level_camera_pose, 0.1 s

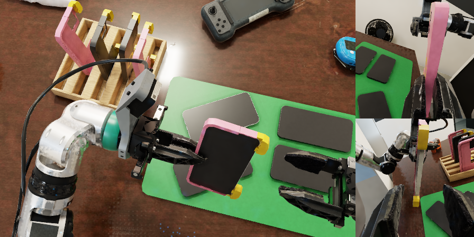R 154 481 81, -96 0 29, 27 39 88, 45. L 28 496 112, 96 -1 -29, -27 -39 -88, 10. Camera 705, 0 95 32, 100 0 0
R538620270404500529527539588045 L507624278596499471473461412010

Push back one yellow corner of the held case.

R538619271404500529527539588046 L507624278596499471473461412000
